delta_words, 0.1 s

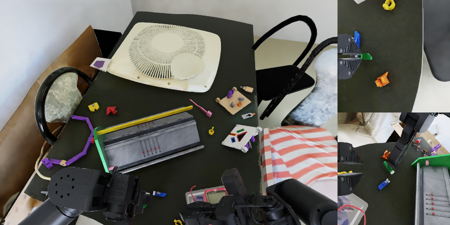R 53 656 85, -76 64 10, 52 51 69, 18. L -82 698 135, 17 96 22, -98 14 17, 7. Camera 750, 0 82 58, 100 0 0

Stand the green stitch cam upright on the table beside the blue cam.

R left 2 up 1 near 3 tipaway 1 ccw 1 close 1 L left 2 down 4 near 3 tipaway 1 cw 2 tipleft 3 close 7
